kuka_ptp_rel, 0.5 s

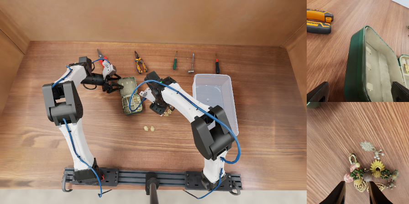R joints 35 116 86 -57 0 -24, 320 -28 55, 3 3 -100, 85 -53 1, 26. L joints 10 136 98 -52 60 73, 456 186 55, 16 -86 -49, -91 -32 27, 68. Camera 31 -4 857, 37 1 -93, 3 -100 0

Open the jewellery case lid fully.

R: GRIP(25.7)
L: PTP_REL {A1 0.02, A2 0.69, A3 0.41, A4 0.26, A5 -0.01, A6 0.04}
L: GRIP(68.8)
